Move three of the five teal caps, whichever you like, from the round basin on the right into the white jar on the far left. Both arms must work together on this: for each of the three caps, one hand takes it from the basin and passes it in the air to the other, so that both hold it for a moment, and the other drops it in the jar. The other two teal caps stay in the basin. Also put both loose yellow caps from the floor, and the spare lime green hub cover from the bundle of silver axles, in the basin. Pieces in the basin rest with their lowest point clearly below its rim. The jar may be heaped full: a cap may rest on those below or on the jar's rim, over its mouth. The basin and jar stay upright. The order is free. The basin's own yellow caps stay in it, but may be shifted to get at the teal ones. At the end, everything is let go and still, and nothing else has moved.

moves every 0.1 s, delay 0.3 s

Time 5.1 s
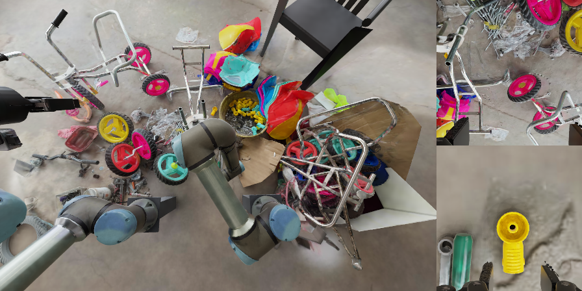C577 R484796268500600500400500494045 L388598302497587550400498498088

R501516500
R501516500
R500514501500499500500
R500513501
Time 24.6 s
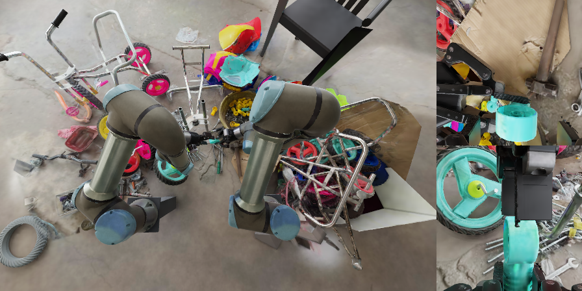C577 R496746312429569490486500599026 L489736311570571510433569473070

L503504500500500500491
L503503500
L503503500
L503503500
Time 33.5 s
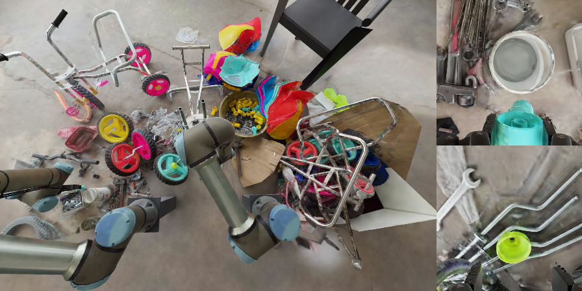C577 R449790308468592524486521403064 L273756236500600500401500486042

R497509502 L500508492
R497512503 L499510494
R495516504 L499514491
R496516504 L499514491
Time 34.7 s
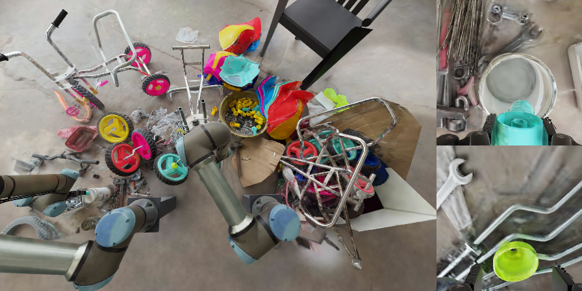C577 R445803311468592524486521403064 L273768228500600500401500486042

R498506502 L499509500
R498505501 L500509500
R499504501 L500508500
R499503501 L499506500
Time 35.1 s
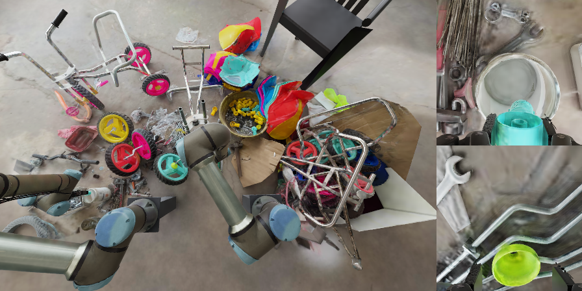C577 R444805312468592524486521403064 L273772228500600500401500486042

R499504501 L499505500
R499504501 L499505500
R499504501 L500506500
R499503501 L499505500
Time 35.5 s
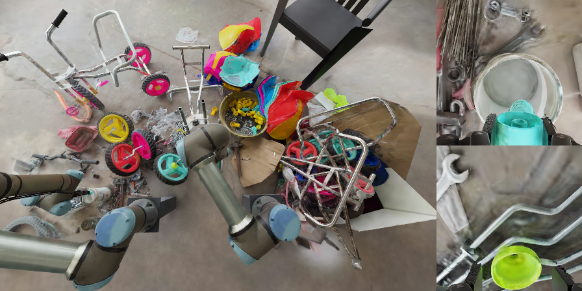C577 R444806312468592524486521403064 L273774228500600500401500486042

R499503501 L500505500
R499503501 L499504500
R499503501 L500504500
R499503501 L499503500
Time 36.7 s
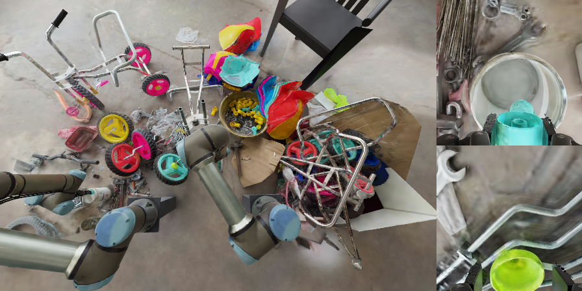C577 R443809313468592524486521403064 L273778228500600500401500486042

R500502501 L500503500
R500502500 L499502500
R500501500501500500460 L500502500500500500516
R500500500501500500460 L499500500500500500516
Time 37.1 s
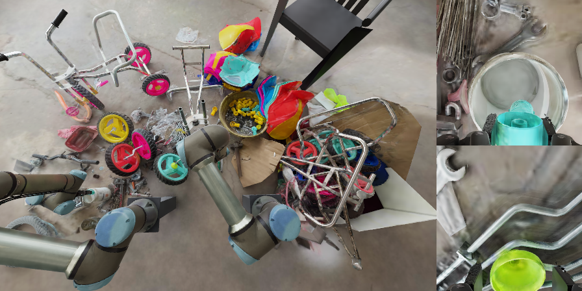C577 R443810313468592524486521403064 L273779228500600500401500486042

R499500501500500500460 L500500500500500500516
R499500501500500500460 L500500500500500500513
R499499501500500500460
R499499501500500500460
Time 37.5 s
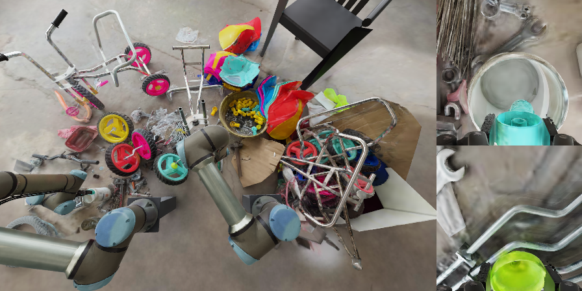C577 R443810313468592525486521403049 L273780228501600500401501486057

hold
hold
hold
hold
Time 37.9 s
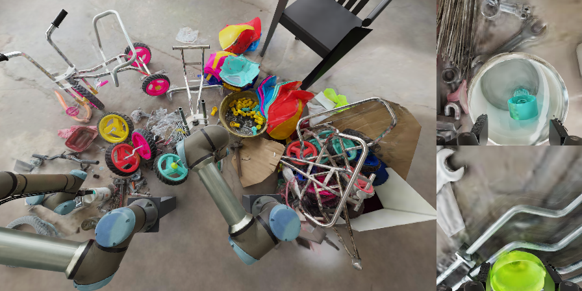C577 R443810313469592524486521403049 L273780228500600500401500486058

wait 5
R504489497 L500489500
R507478495 L500478500
R514458490 L502459501
R518447490 L504448503
R530438491500503500490 L513445511500500499500
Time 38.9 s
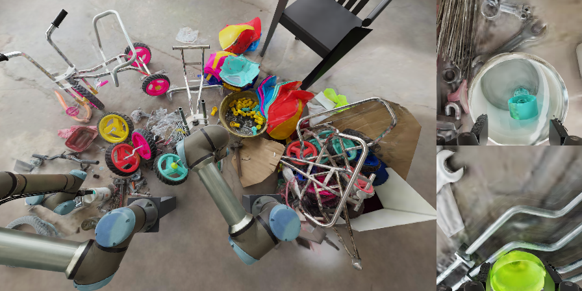C577 R444807312469592524486521403049 L273777228501600500401501486058

R538437495499506500490 L521450519500500498500
R550441505498512499490 L536460531501500495500
R556445512498515499490 L545465537501500493500
R562455524498517498490 L554470544502500492505
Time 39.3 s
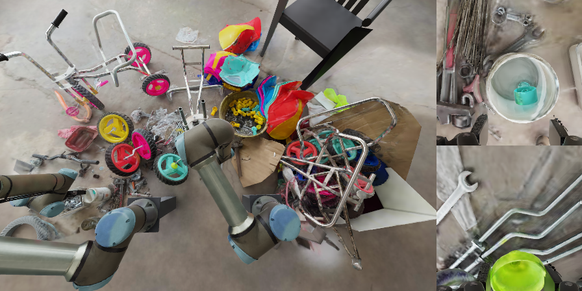C577 R454788308470592524483520403049 L277759230502600500401502486058

R565461529498516499490 L557471546501500492505
R565471538498518498490 L560473547501500492507
R565477541499519498490 L562473546501500491500
R564484547499520498490 L564474544502500491500
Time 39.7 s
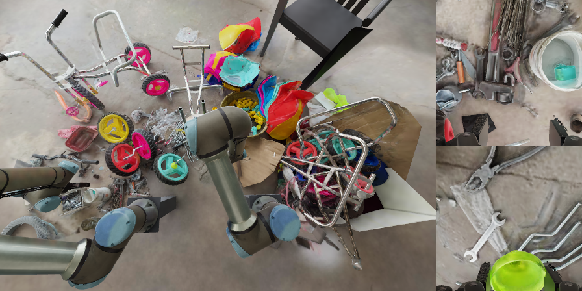C577 R475771315476593526465517408049 L295747245511599502402511486062

R564489549499519499490 L565475542502500491500
R562493553499518499490 L567478540501500491505
R560496554500517499490 L567479539501500491505
R560498555501517498490 L569480537501500491506
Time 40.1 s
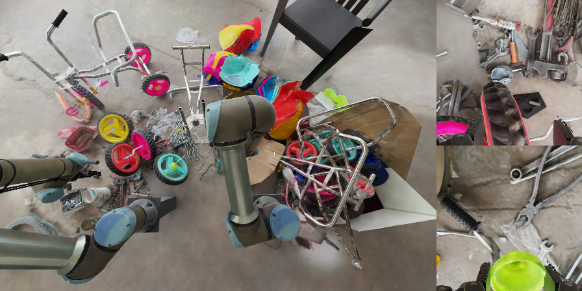C577 R498764330485594529445516418049 L318738261522598503403522486064

R560498554501517499490 L570480536501500492500
R561499555501518499490 L572482534501500492500
R561501554501518499490 L573483533502500492500
R556511551502519499490 L574485530502500491500
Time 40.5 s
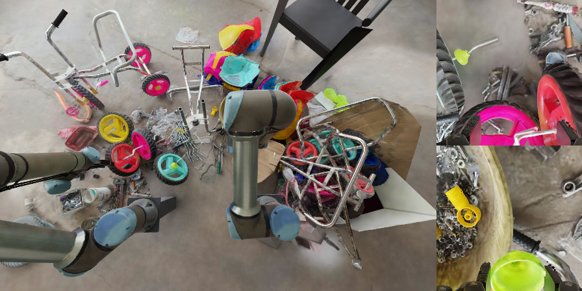C577 R519763350493595532429517432049 L342731274532594504407533486070

R552520545502519499490 L575486528501500491500
R541533536502518499490 L575488526501500491500
R534539529502517499490 L576489524501500492500
R523554519503517500490 L577491522501500492500
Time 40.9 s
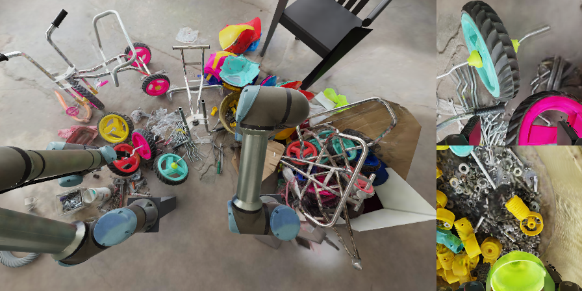C577 R539766368501594534415519450049 L368725285542590506411543487070

R519564514503518500490 L579492520501501491500
R510567506503516500490 L578494518501500491500
R505562502503514499490 L577494516501500491500
R500546499503510500490 L567496513500500493500
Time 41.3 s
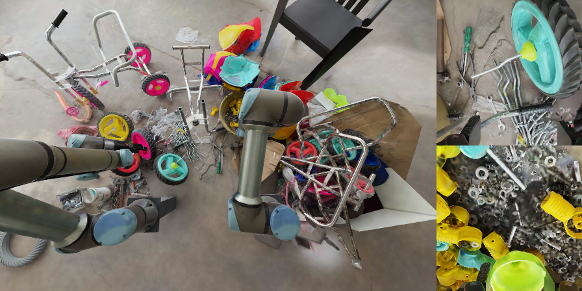C577 R549784377509593536407520471049 L396722294551585507415552488070

R500535500502507500490 L558496512501501494500
R500517500501503500516 L540497508500500496500
R500508500500501499516 L529498506500500497500
R500500499500500500516 L513499502
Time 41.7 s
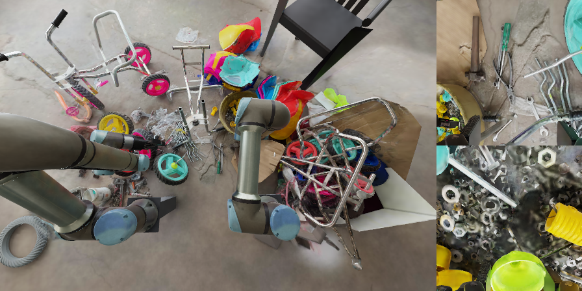C577 R550802377514592537403521485049 L421720300559580508421560489070

R500500499500500500511 L506500501
hold
hold
hold
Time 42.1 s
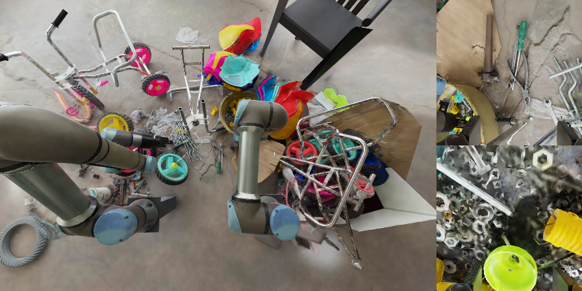C577 R550804377515592537403521486065 L428719301561579509422562489070

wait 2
R502489498498503499500
R505478495497505498500
R510461489494510497493
R514454484493512496493
R514463484494511497491
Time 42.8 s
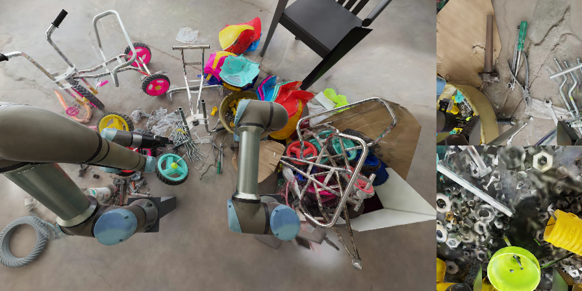C577 R551801377517592535403522488065 L428719301561579509422562489070

R511480487497507497500
R509493489498505498500
R510492489497505498500
R510491489497505499500
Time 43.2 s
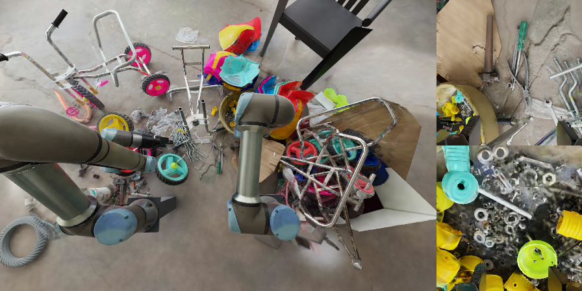C577 R556789371524594526403525499056 L428719301561579509422562489070

R510491489497505498500
R508494492499504498500
R508497492499503498500
R509500490499503499500
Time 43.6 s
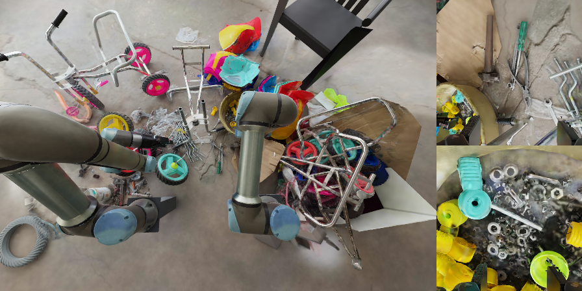C577 R559786367528594521404528504056 L428719301561579509422562489070

R511500488498504499500
R510500489498504499500
R508500491498503498500
R508500492499503498500
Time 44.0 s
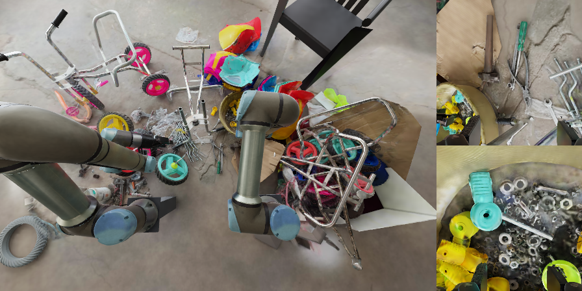C577 R563786363531593518405530507056 L428719301561579509422562489070

R508500492499503499500
R507500492
R506500494499502499500
R505499495
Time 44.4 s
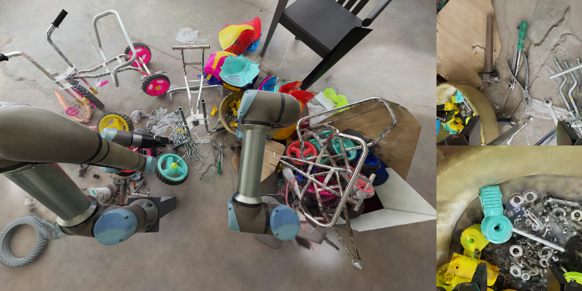C577 R565786360533593515406532511056 L428719301561579509422562489070

R504499496499502499500
R503500496
R504500497499502499500
R504500497
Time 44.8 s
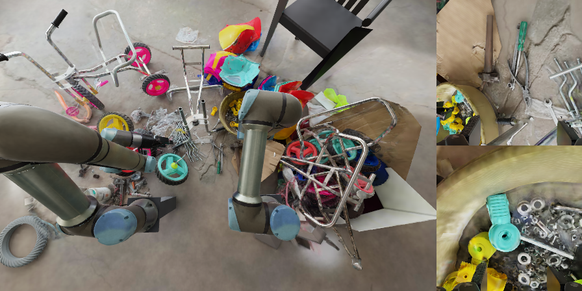C577 R567786358534593514406533512056 L428719301561579509422562489070

R503501496
R502501497
R503501497
R502502496499501500500
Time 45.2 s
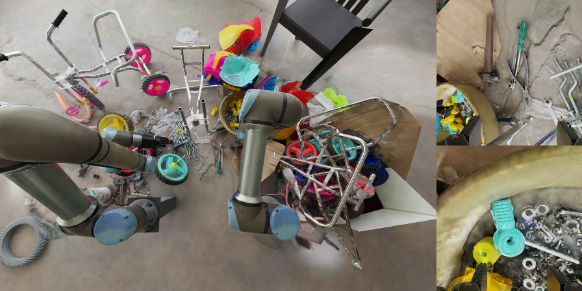C577 R569786357535593512407534513056 L428719301561579509422562489070

R502502496
R501502496
R502501498
R502501497500501499500
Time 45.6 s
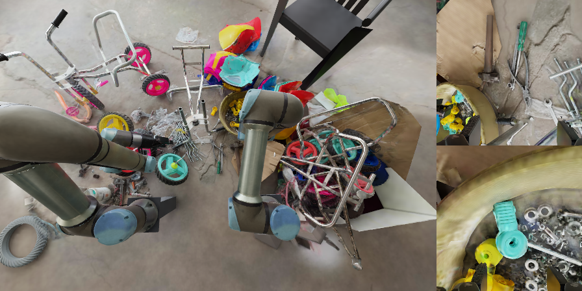C577 R569786356535593512407534514056 L428719301561579509422562489070

R502501497
R502502496
R501502497
R501502497499501500500
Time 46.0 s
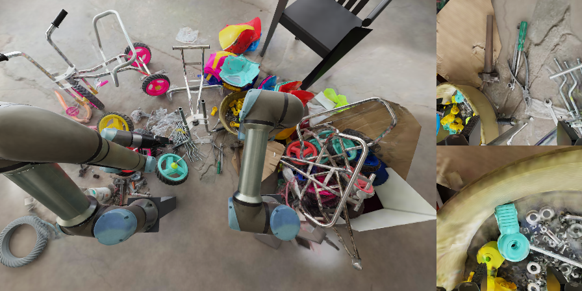C577 R570786355536592511407535515056 L428719301561579509422562489070

R502501497
R502501497
hold
hold
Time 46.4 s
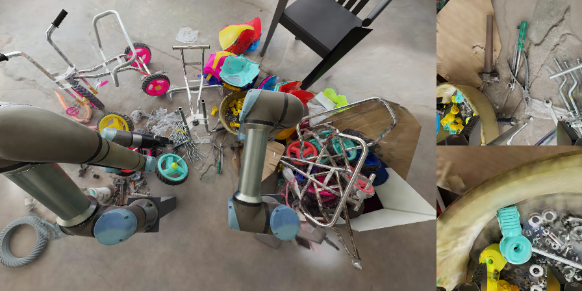C577 R571786354536593510408535516056 L428719301561579509422562489070

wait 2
R502506500500499500500
R503512501500498500500
R505517501
R503512501499498500500
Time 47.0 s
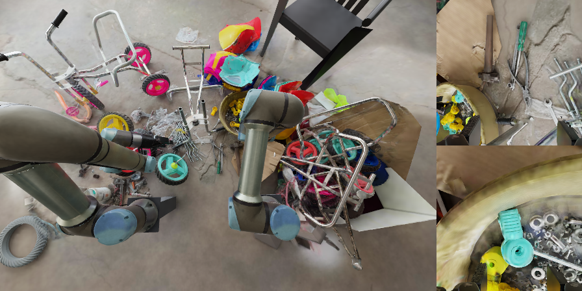C577 R571786354537593510408535516056 L428719301561579509422562489070

R503512500
R503513501499497500500
R504517500
R504515501500497500500
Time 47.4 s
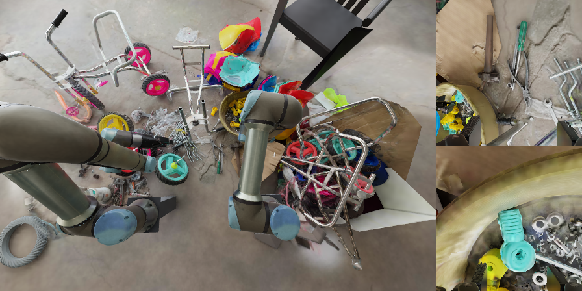C577 R573791355536592511407535513056 L428719301561579509422562489070

R503514501
R503513501500498500500
R503512501
R503511500
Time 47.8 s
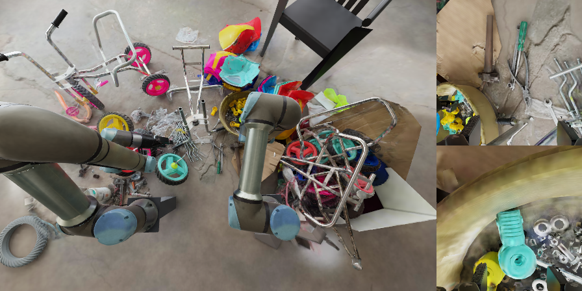C577 R574796355536592512407535510056 L428719301561579509422562489070

R503509500
R502509500
R502508500500499500500
R502508501
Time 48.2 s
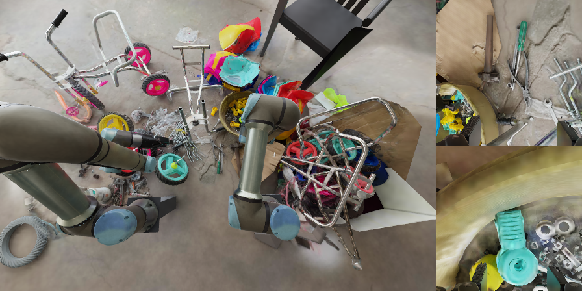C577 R575800355536592512407535509056 L428719301561579509422562489070

R502507500
R501506500
R501505500
R501505500
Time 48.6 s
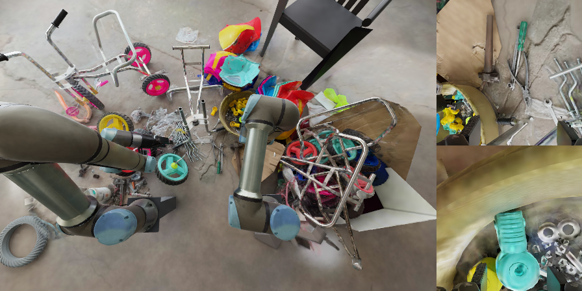C577 R576802356536592512407535509056 L428719301561579509422562489070

R501505500
R501505499
R501504500
R501504500
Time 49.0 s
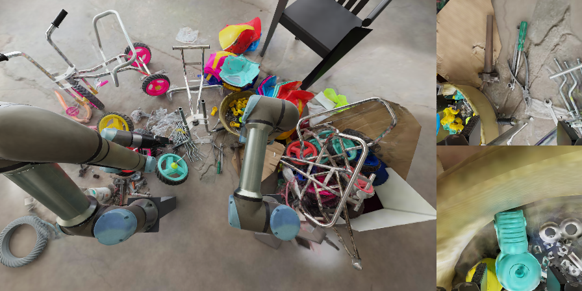C577 R577803356536592512407535509056 L428719301561579509422562489070

R500504500
R500504500
R500504500
R501504500
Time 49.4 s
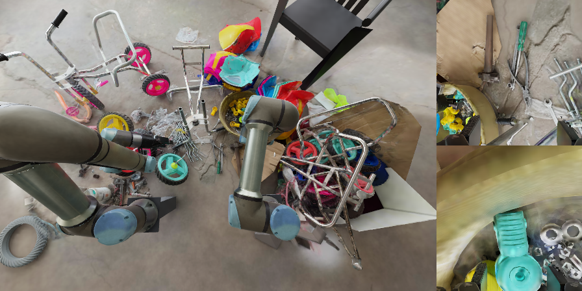C577 R577804356536592512407535509056 L428719301561579509422562489070

R501504500
R501504499
R500504500
R501504499
